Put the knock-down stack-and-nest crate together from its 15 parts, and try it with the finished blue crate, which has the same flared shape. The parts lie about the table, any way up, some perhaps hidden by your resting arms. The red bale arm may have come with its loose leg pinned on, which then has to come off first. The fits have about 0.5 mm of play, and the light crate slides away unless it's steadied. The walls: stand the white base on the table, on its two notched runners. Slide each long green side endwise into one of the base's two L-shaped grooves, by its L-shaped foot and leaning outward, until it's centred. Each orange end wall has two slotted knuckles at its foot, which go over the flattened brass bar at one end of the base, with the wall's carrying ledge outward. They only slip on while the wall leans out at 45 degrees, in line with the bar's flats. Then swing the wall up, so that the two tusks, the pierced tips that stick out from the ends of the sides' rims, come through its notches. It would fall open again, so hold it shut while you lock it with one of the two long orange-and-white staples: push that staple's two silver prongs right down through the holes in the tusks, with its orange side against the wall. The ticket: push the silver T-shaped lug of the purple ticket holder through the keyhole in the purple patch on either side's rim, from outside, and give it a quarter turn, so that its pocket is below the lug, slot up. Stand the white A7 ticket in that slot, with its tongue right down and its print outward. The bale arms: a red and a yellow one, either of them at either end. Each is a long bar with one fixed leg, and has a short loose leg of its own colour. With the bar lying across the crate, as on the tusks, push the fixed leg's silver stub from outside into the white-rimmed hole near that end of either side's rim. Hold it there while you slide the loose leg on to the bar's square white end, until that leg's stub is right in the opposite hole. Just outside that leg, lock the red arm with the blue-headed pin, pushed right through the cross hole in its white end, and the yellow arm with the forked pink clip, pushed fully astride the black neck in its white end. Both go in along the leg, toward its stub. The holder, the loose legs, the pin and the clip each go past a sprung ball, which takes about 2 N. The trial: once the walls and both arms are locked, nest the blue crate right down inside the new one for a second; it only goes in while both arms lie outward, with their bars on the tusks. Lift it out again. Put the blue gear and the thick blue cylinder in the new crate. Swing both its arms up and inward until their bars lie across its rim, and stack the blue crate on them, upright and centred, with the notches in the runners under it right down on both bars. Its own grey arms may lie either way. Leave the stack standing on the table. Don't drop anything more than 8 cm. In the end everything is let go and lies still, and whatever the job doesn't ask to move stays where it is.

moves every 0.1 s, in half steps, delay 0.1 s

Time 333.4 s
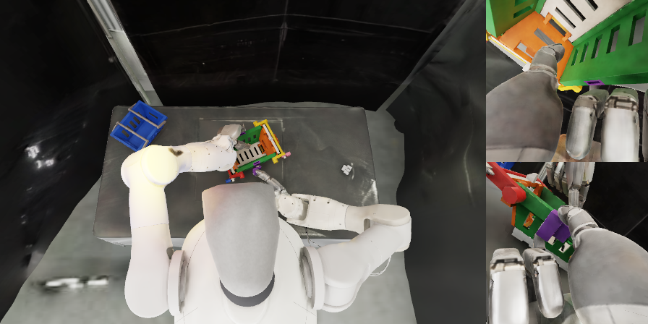C571 R515780338421480557519402492034e612720278 L503779375539591511468503595057e440680312

hold
hold
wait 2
R498500502
R498500504
R498500506
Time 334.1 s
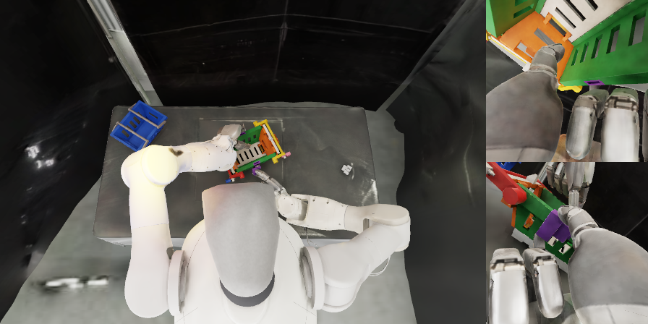C571 R515780339421479557519402490034e611721278 L503779375539591511468503595057e440680312

R498498506
R498498506
R498500506
Re501510490
Re501508490
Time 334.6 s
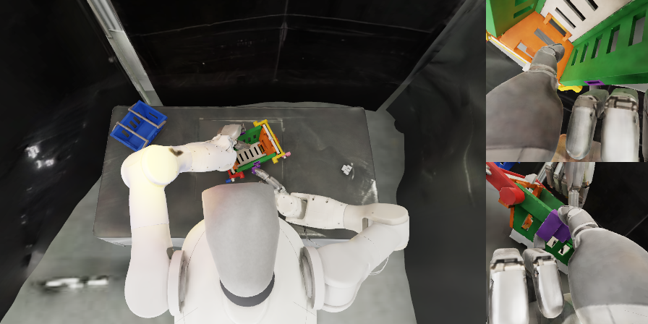C571 R514780340420479557519402490034e611721278 L503779375539591511468503595057e440680312

hold
hold
hold
hold
hold
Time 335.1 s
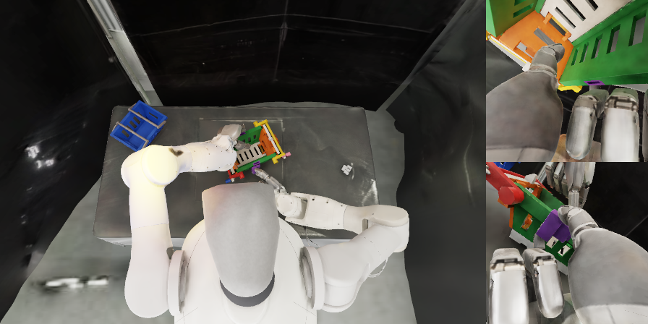C571 R514780340421479557519402490034e611722278 L503779375539591511468503595057e440680312

R498500502
R496500504
R496500506
R496500506
hold
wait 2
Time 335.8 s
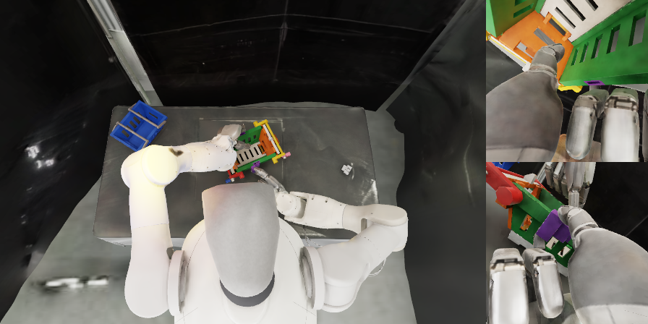C571 R513780341421479557519402490034e610722278 L503779375539591511468503595057e440680312

hold
R500502500505502488490
R500504500508502474490
R500504502510500471490
R500504502514500471490
R500504500514500471490e496514492
R500504500512500473490e497518488
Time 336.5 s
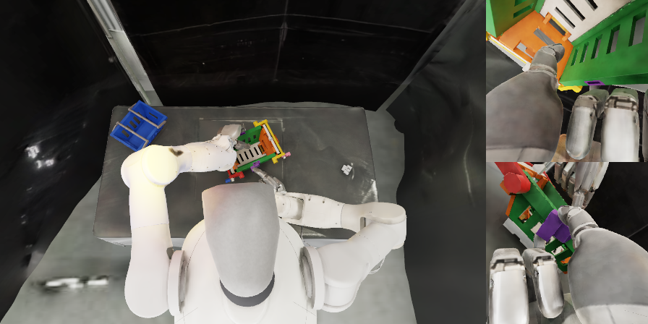C571 R513781341418493556495402481034e609722280 L503779375539591511468503595058e440680312

R502506500512502473490
R500504500514500471490
R500504500514500471490
R502504500514500473490e492518494
R502504500514500473490e493520490
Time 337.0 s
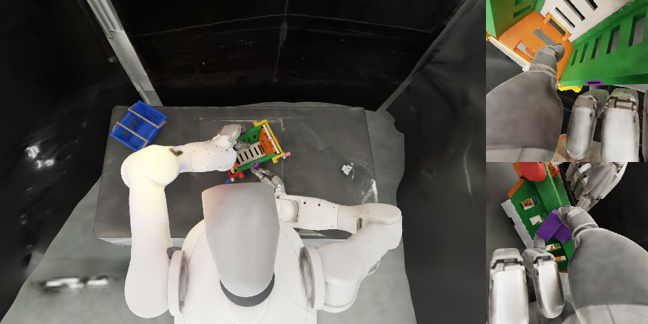C571 R514782341418511557466412468034e607726279 L503779375539591511468503595058e440680312

R502506500512502473490
R500502500507500484490
hold
hold
hold
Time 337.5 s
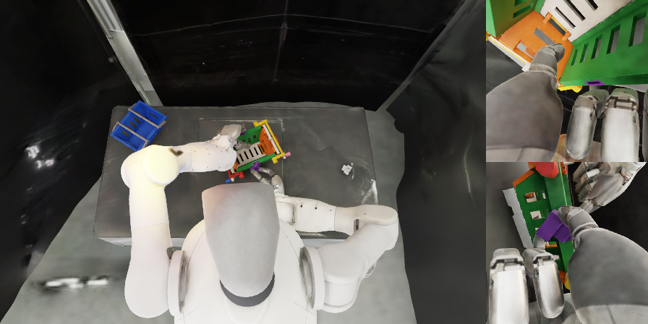C571 R514783341420517558455418463034e606728279 L503779375539591511468503595058e440680312

R498502500500500500514
R498504502500500500509
R498508500500496494506
R498512498501494490500e497484524
R500506502500496494500e495484522
R500504502500496494500
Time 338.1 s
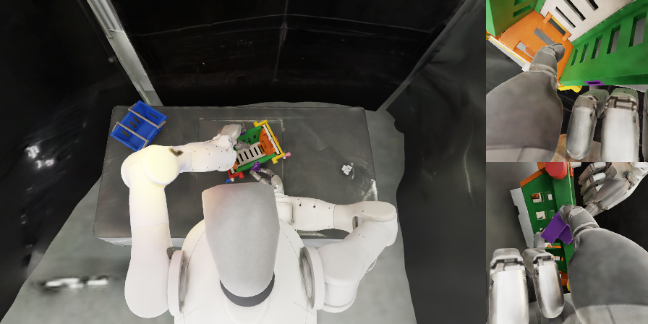C571 R514785342420521556453421462038e605725283 L503779375539591511468503595058e440680312

R500508500501496490500
R500506502500496492500
R500502504500496492500
R502506500500496492500
R502504502502496492500
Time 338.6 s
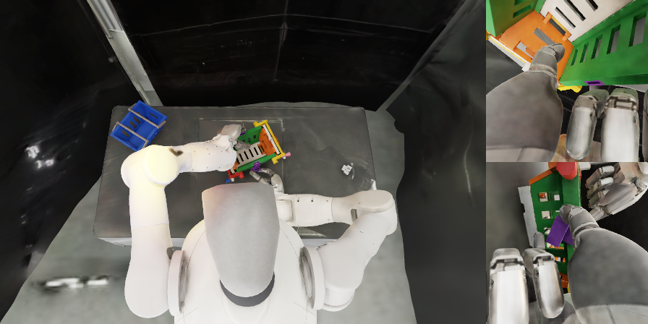C571 R514787341419527552449424460038e603720290 L503779375539591511468503595058e440680312

R500504502
R500504502500498494500
R502506500500496492500
R502506502500496492500
R500504500
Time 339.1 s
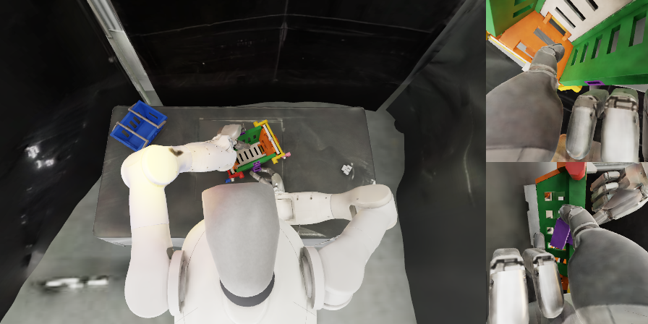C571 R514788342419532549446427458038e601717293 L503779375539591511468503595058e440680312

R500502502500500494500
R502506502500498492500
R502506502503498490500
R502504500500500494500
hold
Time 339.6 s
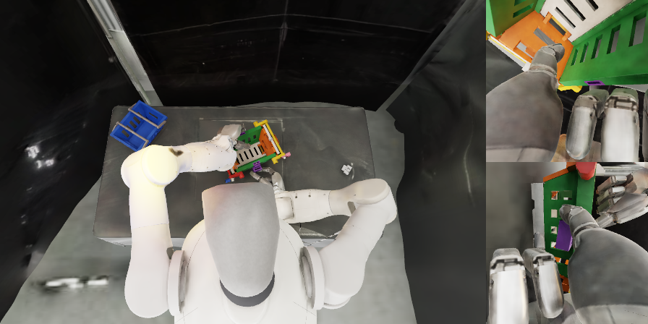C571 R514790342419535547444430456038e599714296 L503779375539591511468503595058e440680312

hold
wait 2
R500502500500498498500
R502504500500498496500
hold
hold
